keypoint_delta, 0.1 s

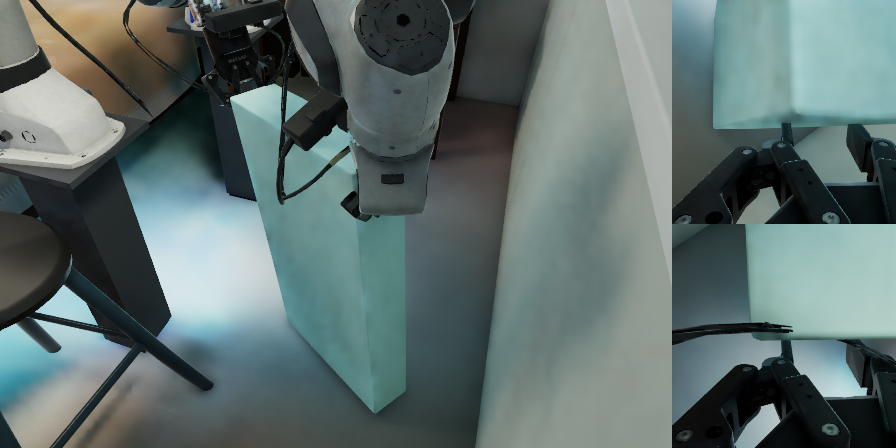R -145 448 799, 30 89 -34, -80 3 -60, 43. L 74 415 515, 8 86 50, 71 -40 58, 44. Camera 1011, 1 67 74, 100 -1 0

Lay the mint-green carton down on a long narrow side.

R505499502503498494493498493 L482503499506494504496498504
